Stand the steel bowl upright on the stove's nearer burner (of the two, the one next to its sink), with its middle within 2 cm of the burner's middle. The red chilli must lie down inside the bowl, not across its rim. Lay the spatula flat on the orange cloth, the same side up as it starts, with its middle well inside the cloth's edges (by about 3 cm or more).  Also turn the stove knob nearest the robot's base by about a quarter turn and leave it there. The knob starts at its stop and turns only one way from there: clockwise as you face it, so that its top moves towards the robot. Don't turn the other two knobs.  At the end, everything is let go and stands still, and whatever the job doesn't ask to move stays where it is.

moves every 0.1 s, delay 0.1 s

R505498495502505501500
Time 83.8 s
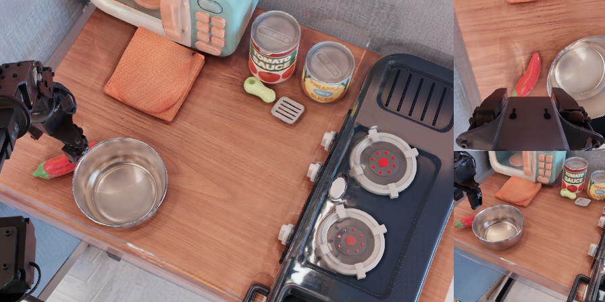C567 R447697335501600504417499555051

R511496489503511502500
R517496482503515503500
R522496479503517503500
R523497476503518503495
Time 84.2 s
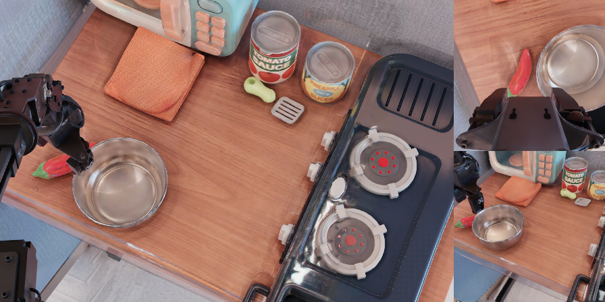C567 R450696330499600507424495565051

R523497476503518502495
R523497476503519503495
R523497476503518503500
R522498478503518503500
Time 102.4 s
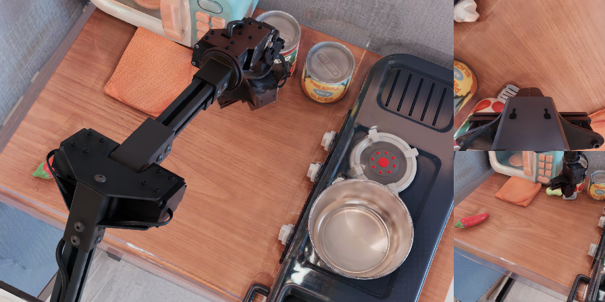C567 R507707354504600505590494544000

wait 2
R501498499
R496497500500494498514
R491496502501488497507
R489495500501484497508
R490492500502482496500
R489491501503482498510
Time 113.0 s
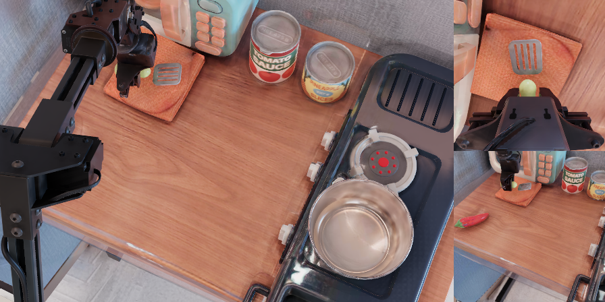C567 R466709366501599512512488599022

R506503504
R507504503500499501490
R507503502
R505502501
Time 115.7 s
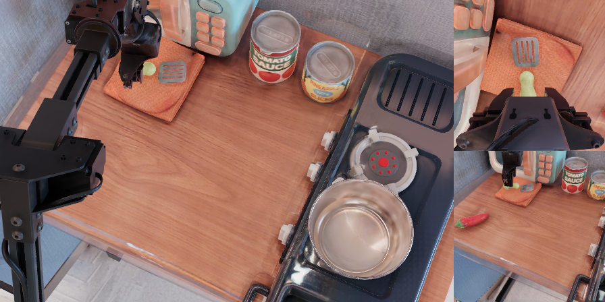C567 R467703365500599512510488599034

R475495472498488499505
R479496476499489499500
R482496475498489499505
R481496472498488499500
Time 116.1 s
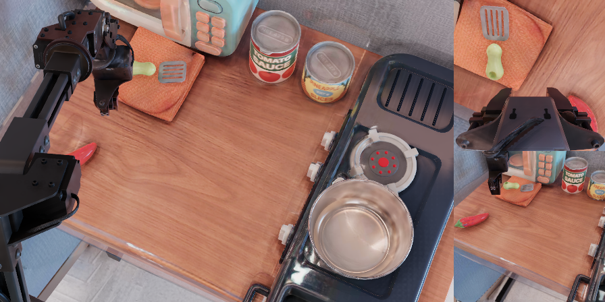C567 R459703355499600508496492600040

R481496472498488499500
R480496473498489499500
R481496475499490499500
R486496483500492499500
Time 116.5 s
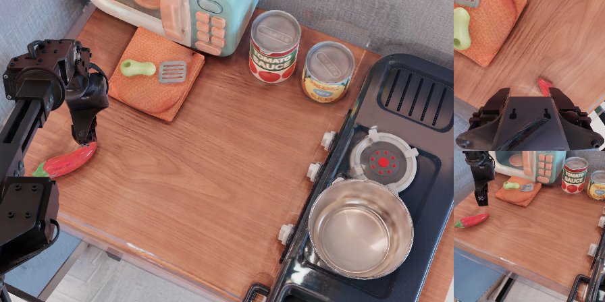C567 R452702343499600504482496598043

R489498486499492499505
R490499486499492500505
R490499487499492500500
R492498491500494500500
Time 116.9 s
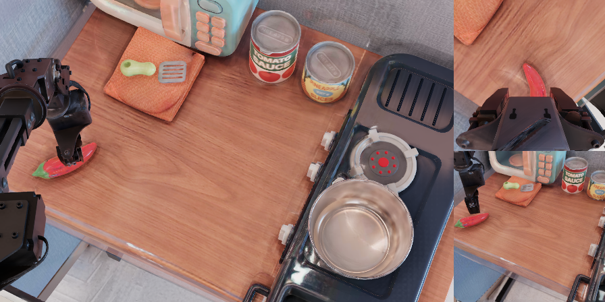C567 R448702337499600502472498596047

R493500493500496500500
R495502493500496500500
R495503493500496500500
R495502494500496500500
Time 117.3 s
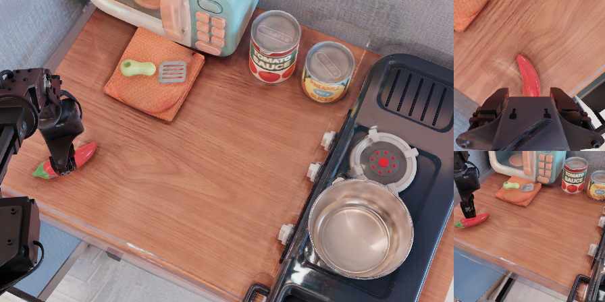C567 R446703335499600501468499595047

R495502494500497500500
R496502495500497500500
R497500497
R498499498
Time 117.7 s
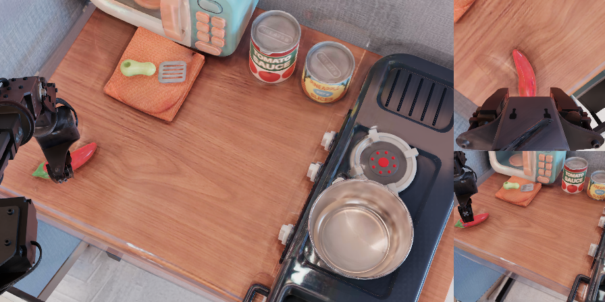C567 R445704333499600500465500594047

R498499499
R499499499
R499499498
R499499499
R499498499
R499498499
R499498499
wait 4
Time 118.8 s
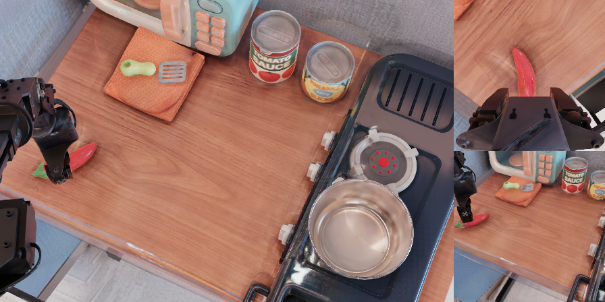C567 R445704333499600501464499593047

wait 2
R499510499498500500500
R498521497496501501500
R498524497497501501500
R499524497
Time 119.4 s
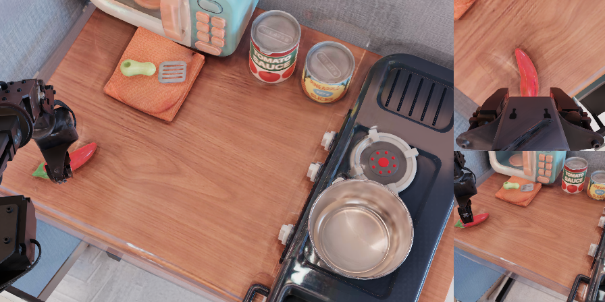C567 R444708333499600501464498593047

R499519497
R499514497
R499509497498501501460
R499505498498501501460
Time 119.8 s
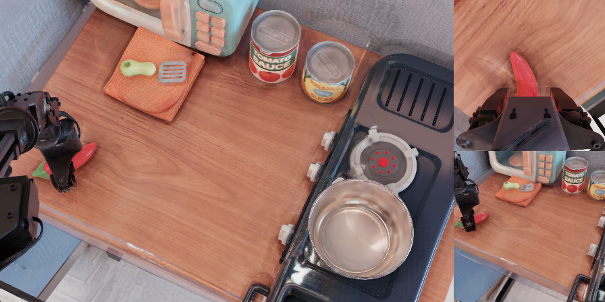C567 R444712333499600501464499593040

R499504499499500500467
R500503499499500500478
R500503499499501500479
R500504499499501500479
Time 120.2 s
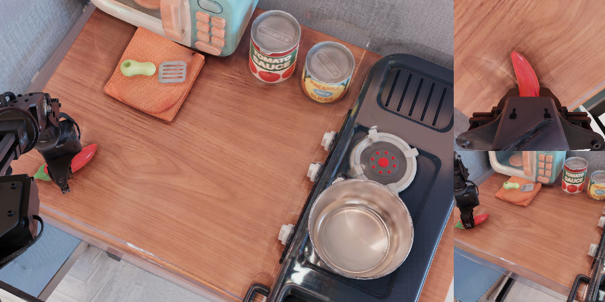C567 R444713333498600501464499593021

R500491503500500500490
R500478506501500500490
R501476505
R501478505
R500487503
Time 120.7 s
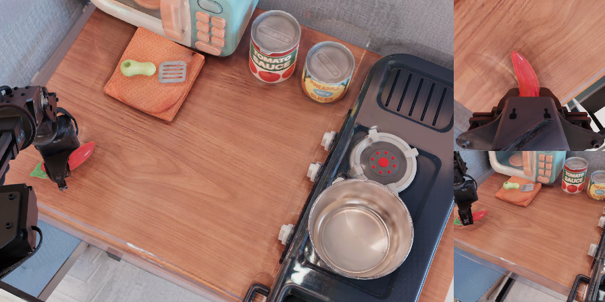C567 R444708332499600498464501593021

R500495503
R501498502
R501498502
R500499502
R500499502
R501499501
R500498502
R500498502
R500499502
R500499502
R501498502
R501498502
R512497495499497500490
R524495489499494501490
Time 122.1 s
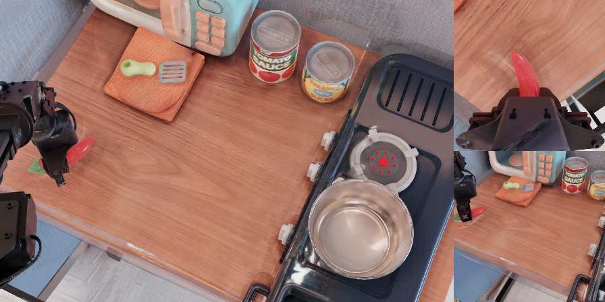C567 R444705332498600499459500591021

R532492487500491501490
R538491487499490501490
R527493492500494501490
R527493492500494501490
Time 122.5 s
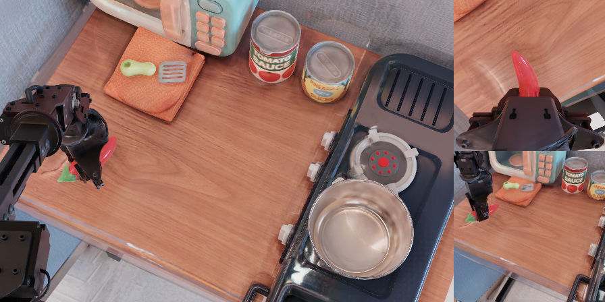C567 R456702329499600499445500583021

R531492488500489501490
R527493491500494501490
R527491493501494500490
R531489494502489500490
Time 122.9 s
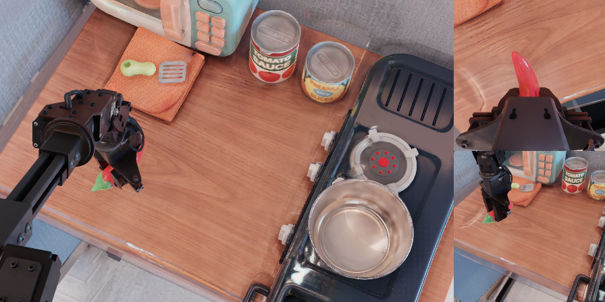C567 R465700326498600499432500573021

R529489496502493500490
R530490494501493500490
R533489491501489500490
R528491492501494500490
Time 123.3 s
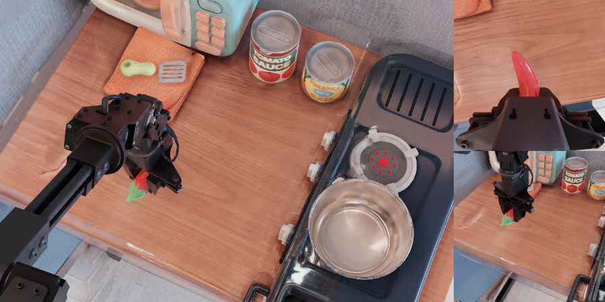C567 R476697323498600498419500558021

R530494491500494501490
R534495489499488502490
R527497491499494501490
R527495491500494501490
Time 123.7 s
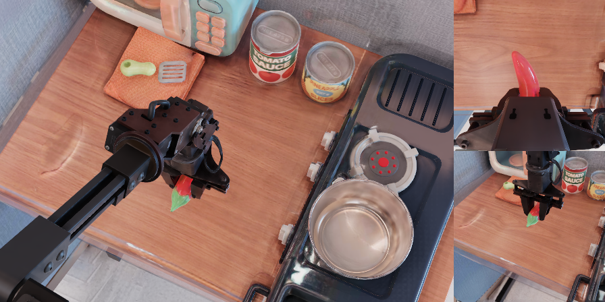C567 R488693320499600499410499544021

R532492489500488501490
R528494490500493500490
R528495490500493501490
R532494488500488501490
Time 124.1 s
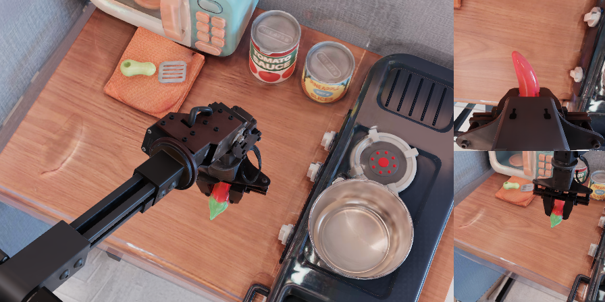C567 R498689316499600499403499525021

R529496489500493500490
R528495488499493501490
R532493488499488501490
R528496489500493501490
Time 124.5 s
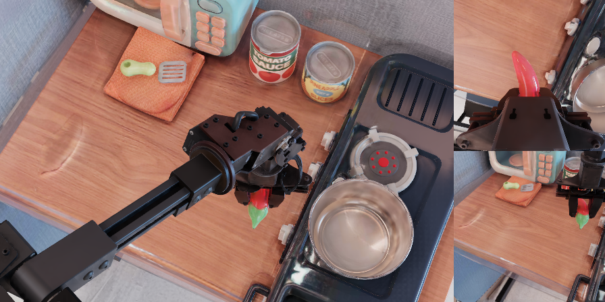C567 R510686313499600500400499506021

R529496488499493501490
R533494486499488501490
R528495488499492500490
R528496486499492500490
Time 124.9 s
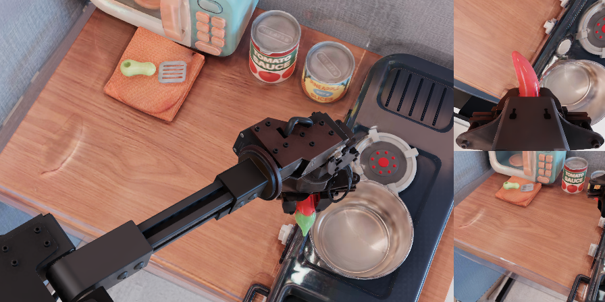C567 R521683310500600499400500492021

R532495487499487501490
R533499486500487501490
R530505486500487501490
R520520488499487502490
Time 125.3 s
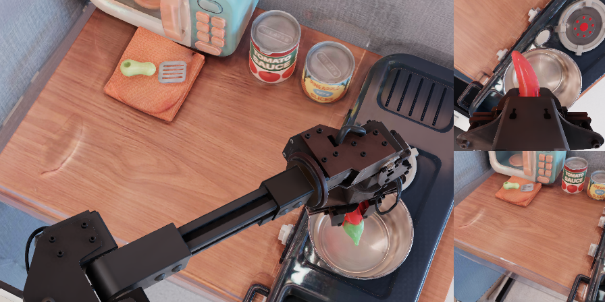C567 R531681307501600499404500470021

R512530491499488502490
R506524493499493502490
R502520495499495501490
R501521496500494501490
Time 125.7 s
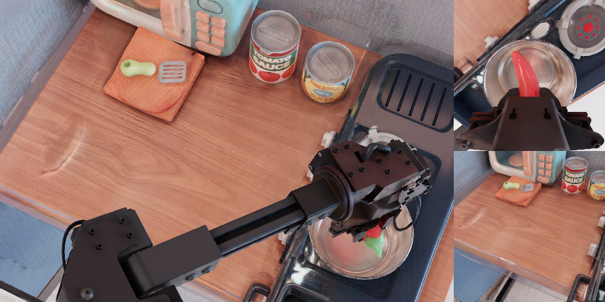C567 R536688305500600499411500455021

R500521496499494502490
R500517497499496502490
R500514497
R500513497
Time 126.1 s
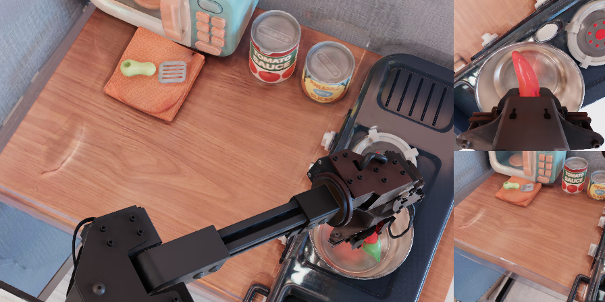C567 R536694305500600498415499448021

R500512497
R500512497
R500512498
R499512498
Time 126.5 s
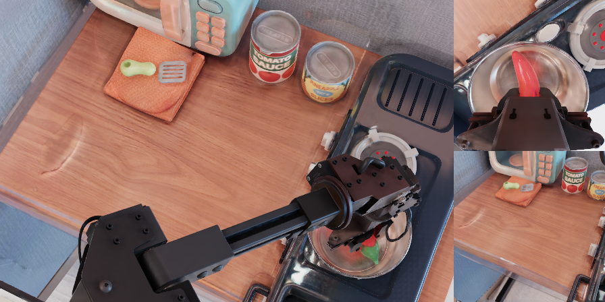C567 R536697305501600498415500447021

R500510497
R500507497
R499506498
R499506497
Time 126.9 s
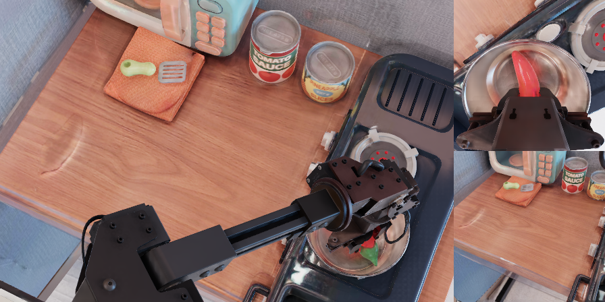C567 R536699305501600499415500447021

R500506497
R500506497
R500505497
R500505497
R499505497
R499506497
R500506497
R500506497
R499505498
R499505497
R500506497499501501516
R500506497499501501515
R499506497499501502512
R500504498
R500504497
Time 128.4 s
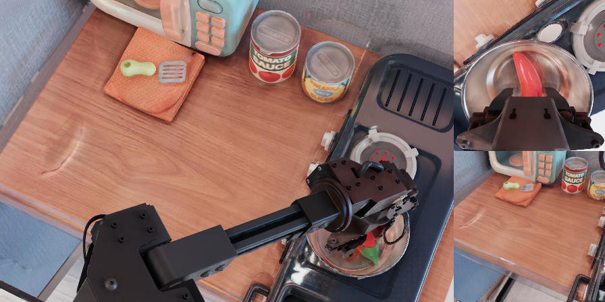C567 R536699305500600498415500447035

R500504497
R500504497
R502485500500500499500
R504465502501500498500
R498464505500498499500
R493468507499496499500
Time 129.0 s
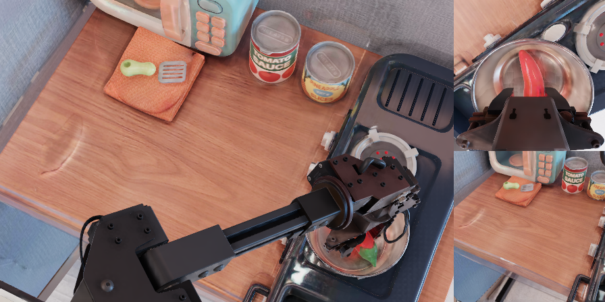C567 R535695305498600497415497447035

R480479507495492504500
R470486509493489507500
R480492507495493504500
R481489508496493503500
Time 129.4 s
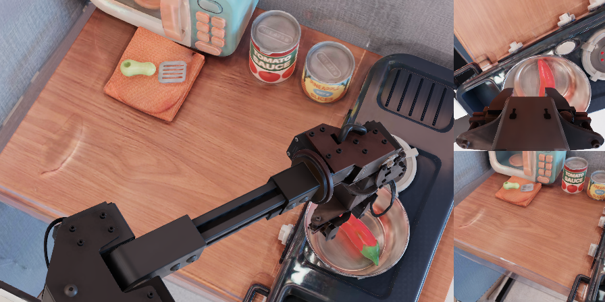C567 R527685308495599491422490438035

R473487508493491506500
R481490508495493504500
R482495508496492504500
R478497507493489506500
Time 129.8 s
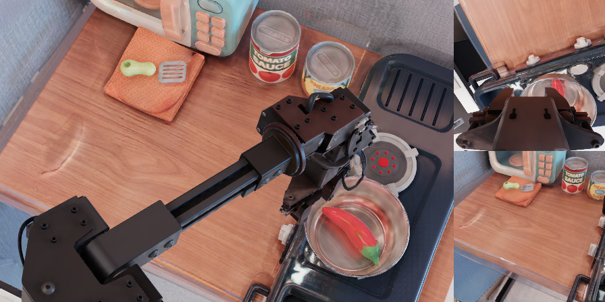C567 R519682310490598483429481433035

R479510507491487509506
R482524506490486510506
R491533502491488509500
R496538500492489508500
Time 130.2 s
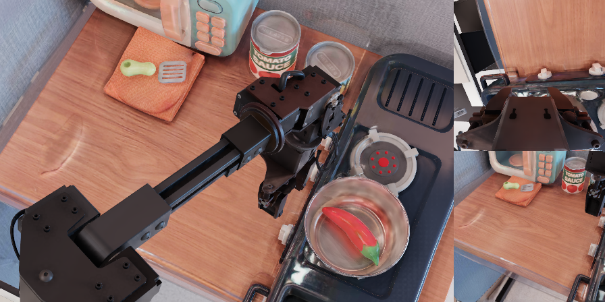C567 R512685312486595471444468423040

R499525499494494504500
R500522500495495503500
R502523501496493504500
R502524502496493504500
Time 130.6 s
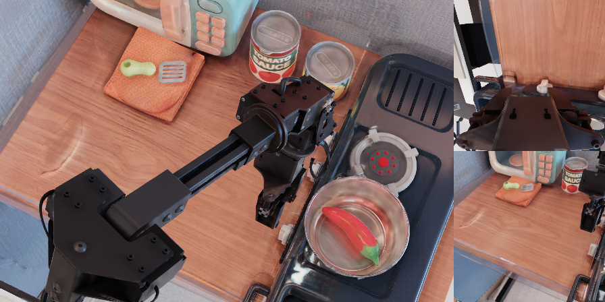C567 R512695312483591462455458421040

R501521502496495503500
R501513501497497502500
R501510501498498501500
R502510500499498501500
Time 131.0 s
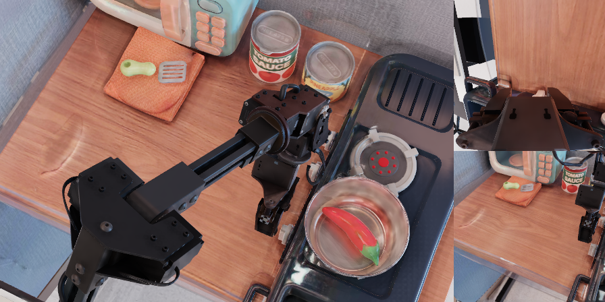C567 R511702312481588456462452421040

R501511500498497502500
R500511500498497502500
R501510501498498501500
R501510501498498501500
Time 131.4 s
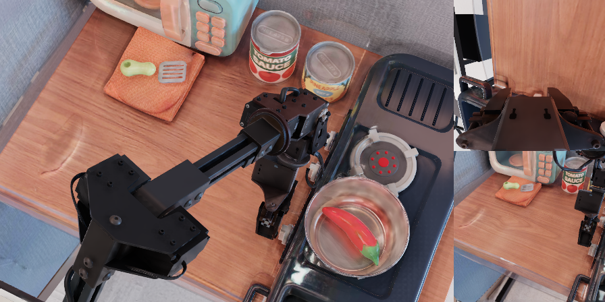C567 R511705312481587454466450420040

R501509500498498501500
R501506500
R501503501
R501503501
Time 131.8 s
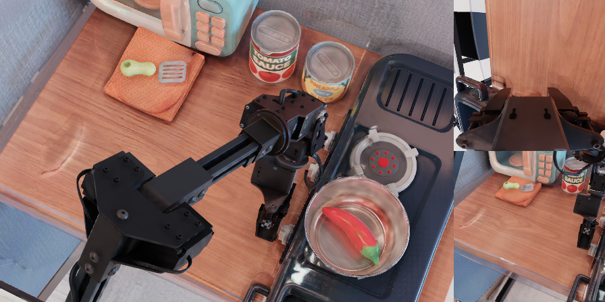C567 R511707312481586452468448421040

R502503501
R501502500
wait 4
R504507491499501502500
R507512481498503502500
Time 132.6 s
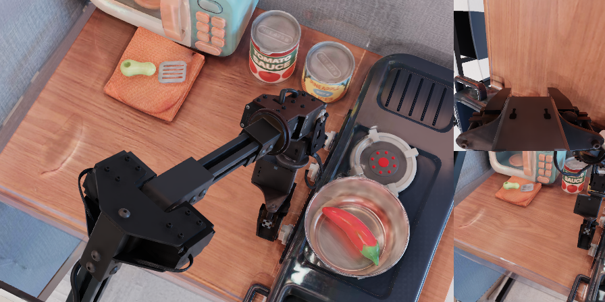C567 R511708312482586452469448420040

R509510485499503501500
R510504491501502500500
R506502494501501500460
R502501497500501500460
